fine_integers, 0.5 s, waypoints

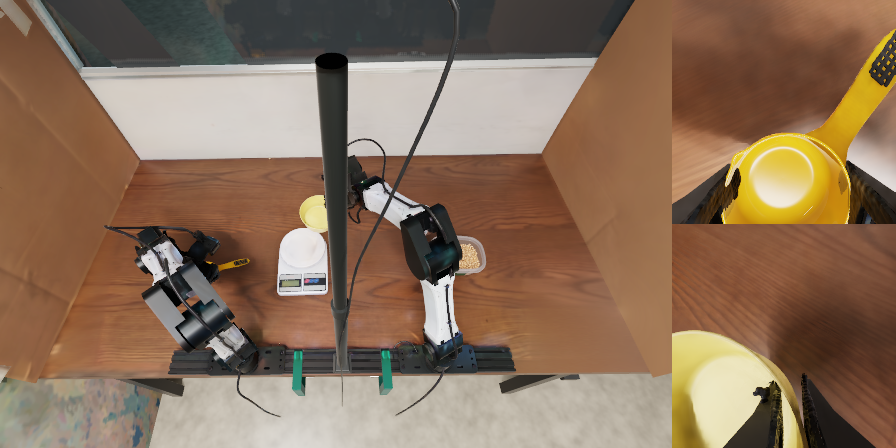R 446 33 118, 38 49 -79, 53 -81 -25, 9. L 232 385 84, 34 -15 -93, -44 -90 -1, 63. Camera -193 4 959, 56 1 -83, 0 -100 -1
44602,3279,11795,-25625,-6467,-7181,932,23166,38507,8361,29350,-6928,5663,6277

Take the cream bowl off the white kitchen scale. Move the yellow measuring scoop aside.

50151,-2353,9698,-26461,-4764,-7325,0,17868,41888,7180,29348,-6352,5518,5618
